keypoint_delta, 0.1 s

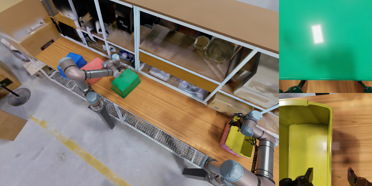R 874 1254 321, 7 100 -5, -83 9 55, 68. L -247 1358 1004, 0 100 0, -66 0 -75, 88. Camera 1479, 0 88 48, 100 0 0

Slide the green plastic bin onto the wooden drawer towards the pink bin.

R500500500504499498496500503 L520500485497500503504500497
